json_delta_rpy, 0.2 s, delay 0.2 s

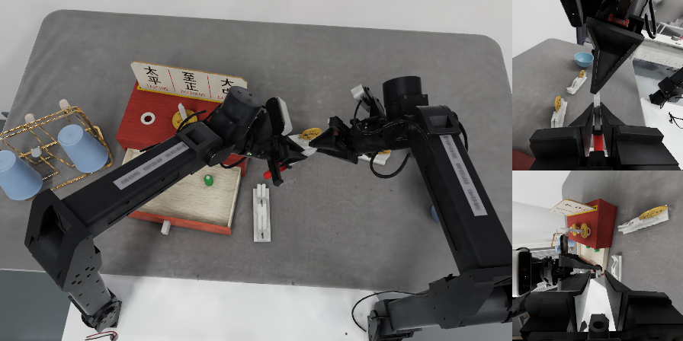R 328 -130 223, 11 75 -65, 0 -65 -76, 25. L 319 -97 204, 10 -85 -52, -96 -22 16, 10. Camera -1 -8 876, 38 0 -92, 5 -100 2

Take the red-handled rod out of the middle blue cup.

{"right": {"position": {"x": -2.3, "y": -8.9, "z": 7.2}, "rotation": {"roll": 0.0, "pitch": 0.0, "yaw": 0.2}, "grip": 0.29}, "left": {"position": {"x": 0.5, "y": -0.5, "z": -0.5}, "rotation": {"roll": 0.1, "pitch": 0.2, "yaw": 0.1}, "grip": 0.00}}
